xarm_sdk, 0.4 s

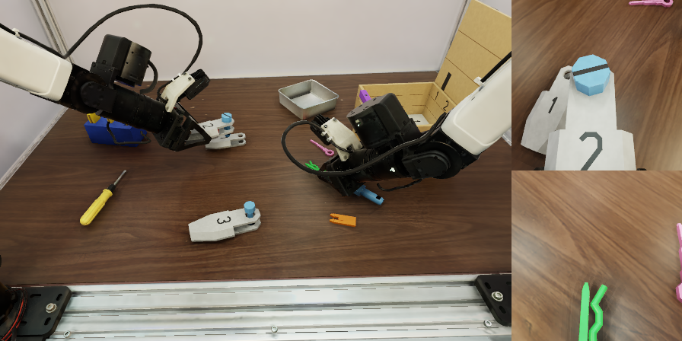R 269 -124 17, 60 45 -66, 64 -76 8, 22. L 323 131 87, 38 -67 -64, -87 -50 0, 49. Camera -215 10 454, 75 1 -66, -1 -100 -3
right.set_servo_cartesian([269.4, -123.7, 17.4, 173.5, -48.2, 45.2])
right.set_gripper_position(212)
left.set_servo_cartesian([323.1, 131.4, 86.7, 179.6, -50.4, -59.8])
left.set_gripper_position(474)

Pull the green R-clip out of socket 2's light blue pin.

right.set_servo_cartesian([268.1, -126.6, 15.5, 172.7, -47.9, 46.3])
right.set_gripper_position(171)
left.set_servo_cartesian([323.1, 131.3, 87.0, 179.6, -50.3, -59.8])
left.set_gripper_position(52)
